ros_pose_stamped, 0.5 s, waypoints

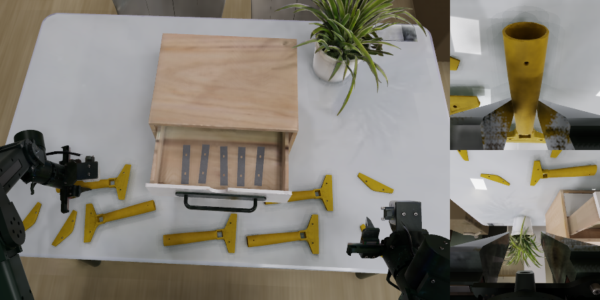R 311 -318 233, 75 0 -66, 0 100 1, 44. L 452 363 24, 9 -37 -93, 99 12 5, 25. Camera 154 -14 969, 39 1 -92, 1 -100 -1
right_pose: {position: {x: 0.3107, y: -0.3183, z: 0.2334}, orientation: {x: 0.004, y: 0.912, z: 0.003, w: 0.410}}
right_gripper: {position: 0.0435}
left_pose: {position: {x: 0.4521, y: 0.3630, z: 0.0238}, orientation: {x: 0.654, y: 0.731, z: -0.108, w: 0.160}}
left_gripper: {position: 0.0254}

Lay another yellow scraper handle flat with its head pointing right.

right_pose: {position: {x: 0.3111, y: -0.3186, z: 0.2334}, orientation: {x: 0.000, y: 0.913, z: 0.003, w: 0.408}}
right_gripper: {position: 0.0441}
left_pose: {position: {x: 0.4516, y: 0.3578, z: 0.0225}, orientation: {x: 0.654, y: 0.727, z: -0.119, w: 0.170}}
left_gripper: {position: 0.0121}
